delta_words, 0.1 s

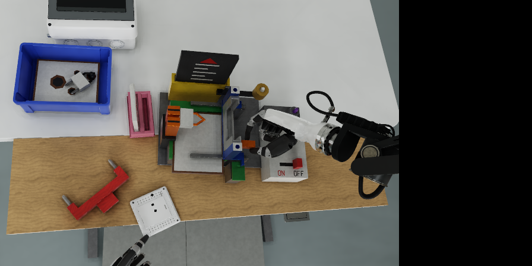R 219 658 187, -86 33 -38, -35 13 93, 16, tips -109 118 150, -123 161 166, -106 114 121, -122 112 104, -143 110 95. L 14 770 2, 35 2 94, -1 100 -2, 28, tips 48 112 187, 51 176 197, 52 125 145, 71 129 131, 93 133 126. Camera 774, 16 94 30, 99 -17 0

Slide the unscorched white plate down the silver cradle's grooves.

R right 0 tipaway 0 close 16t500500500r500500500 L right 3 away 8 tipaway 0 open 6t500500500i500500500
